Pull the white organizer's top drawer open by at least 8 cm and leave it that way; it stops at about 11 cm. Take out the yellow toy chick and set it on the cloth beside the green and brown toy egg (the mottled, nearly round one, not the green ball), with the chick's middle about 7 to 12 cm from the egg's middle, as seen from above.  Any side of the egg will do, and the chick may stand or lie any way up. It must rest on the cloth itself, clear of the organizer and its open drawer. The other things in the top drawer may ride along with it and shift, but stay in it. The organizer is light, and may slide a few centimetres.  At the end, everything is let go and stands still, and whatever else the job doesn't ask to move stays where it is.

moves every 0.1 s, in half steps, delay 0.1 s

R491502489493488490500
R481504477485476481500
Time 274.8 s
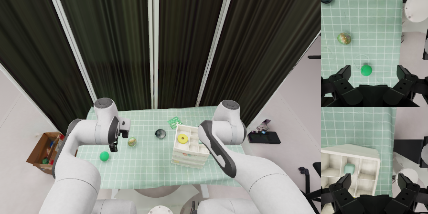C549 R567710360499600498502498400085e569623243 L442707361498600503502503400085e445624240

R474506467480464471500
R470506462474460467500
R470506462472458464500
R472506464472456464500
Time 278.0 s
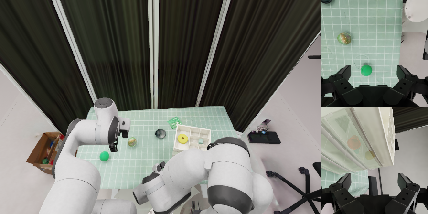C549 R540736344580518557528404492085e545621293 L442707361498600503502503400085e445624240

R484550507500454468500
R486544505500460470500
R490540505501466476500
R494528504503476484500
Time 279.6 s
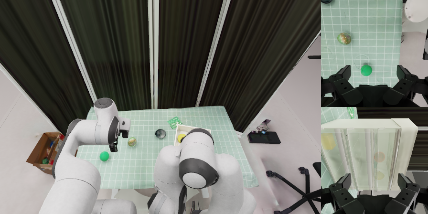C549 R535748347553501585500400501085e529634311 L442707361498600503502503400085e445624240

hold
hold
hold
hold
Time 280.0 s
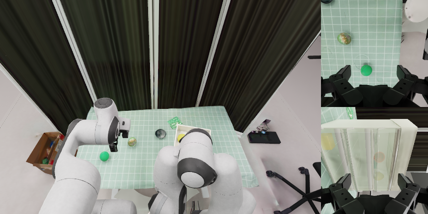C549 R536749347551500586500400500085e528635312 L442707361498600503502503400085e445624240

hold
hold
R509496519500500500460
R518494533500500500460
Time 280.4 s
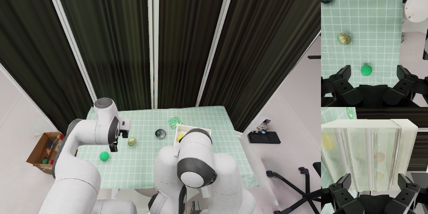C549 R536749347551500586500400500082e528635312 L442707361498600503502503400085e445624240

R528492542500500500460
R532492542500502500460
R530492538498502502461
R524494531498502502470
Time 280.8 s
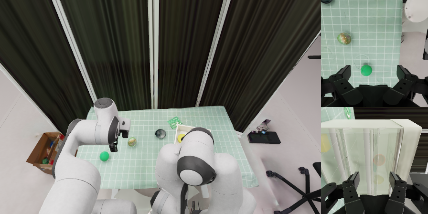C549 R539749353550498586499400498047e529635314 L442707361498600503502503400085e445624240

R521496527496502502478
R515498519494502504487
R515498517494502504500
R515498517494502502500
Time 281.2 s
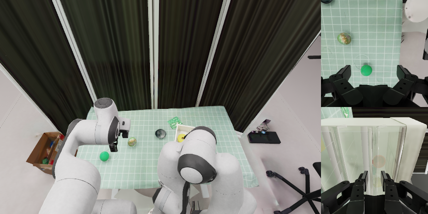C549 R540748355550497586499400498025e531635315 L442707361498600503502503400085e445624240

R517496519494502502500
R517498519494504502500
R515498515494504502500
R511498511494504502500
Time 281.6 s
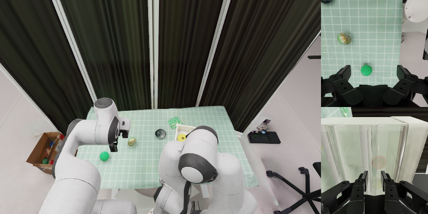C549 R542748357550497586499400497025e532634315 L442707361498600503502503400085e445624240

R508498506494502502500
R506498504494502502500
R506498504494502502500
R506496504494502500500
